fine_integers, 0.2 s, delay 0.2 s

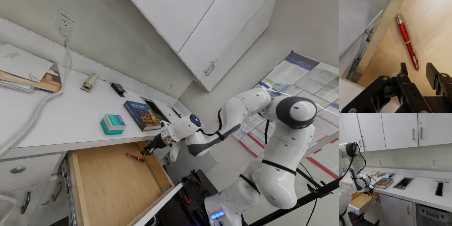R 461 241 -62, 28 1 -96, -47 87 -13, 33. Camera 241 692 356, 46 -84 -29, -59 -53 60
46101,24086,-6224,-7184,27759,-918,3350

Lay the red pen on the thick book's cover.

47706,24409,-12305,-7179,27810,-815,3440
